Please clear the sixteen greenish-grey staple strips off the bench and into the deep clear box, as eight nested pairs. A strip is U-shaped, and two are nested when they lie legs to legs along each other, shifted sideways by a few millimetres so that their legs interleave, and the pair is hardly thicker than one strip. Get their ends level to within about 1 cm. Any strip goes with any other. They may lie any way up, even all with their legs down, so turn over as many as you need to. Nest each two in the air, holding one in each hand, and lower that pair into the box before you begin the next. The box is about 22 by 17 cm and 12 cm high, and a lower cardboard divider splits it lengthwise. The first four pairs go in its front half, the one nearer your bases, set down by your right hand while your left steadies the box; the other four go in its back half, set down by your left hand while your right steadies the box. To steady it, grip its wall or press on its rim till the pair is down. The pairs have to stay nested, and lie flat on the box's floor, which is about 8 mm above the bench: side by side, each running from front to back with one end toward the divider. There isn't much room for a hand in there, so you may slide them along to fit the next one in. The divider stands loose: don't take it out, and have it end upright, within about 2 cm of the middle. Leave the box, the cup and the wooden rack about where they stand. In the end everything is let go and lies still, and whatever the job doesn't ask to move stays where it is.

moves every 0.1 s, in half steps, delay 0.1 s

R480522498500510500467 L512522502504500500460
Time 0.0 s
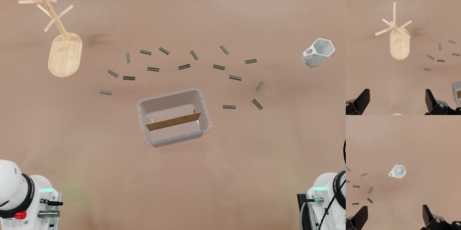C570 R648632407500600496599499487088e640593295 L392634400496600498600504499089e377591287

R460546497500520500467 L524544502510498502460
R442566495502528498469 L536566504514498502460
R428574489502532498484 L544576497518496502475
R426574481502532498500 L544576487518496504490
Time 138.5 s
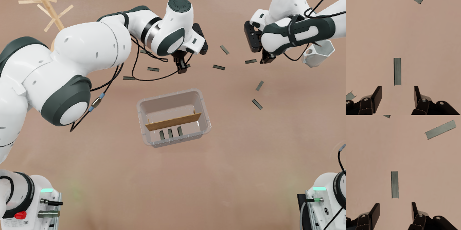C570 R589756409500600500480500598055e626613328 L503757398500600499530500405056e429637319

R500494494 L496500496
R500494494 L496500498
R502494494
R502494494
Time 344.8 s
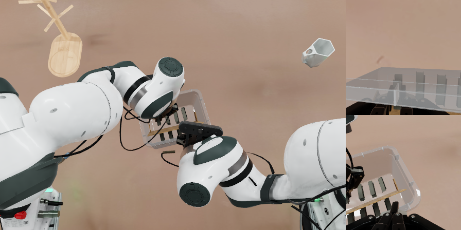C570 R519730318510576564599500484000e600599268 L483754339485599495596515523016e430611277

R494506502 L502524506
R496506502 L502526508
R496506500 L502524506
R496506500 L504522506
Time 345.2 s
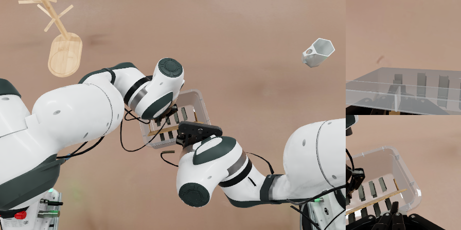C570 R519730319510576564599500484000e600599268 L483756339485599495596516524016e430612277

R496506500 L504522506
R496506500 L506520506
R498506500 L506518508
R498506500 L506516508
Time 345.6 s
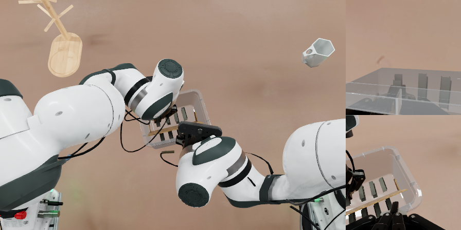C570 R518730319510576565599500484000e600599268 L482757339485599495596516524016e431613277

R500506500 L508516508
R500506500 L506514506
R500506500 L506512504
R502506500 L506506502
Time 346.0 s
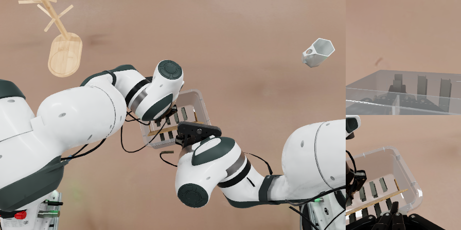C570 R518730319510575565599500484000e599599268 L482758340485599496596516524016e432613277

R502506500 L506502502
R502506500 L504502502
R502506500 L504502502
R502506500 L504502502
R502506500
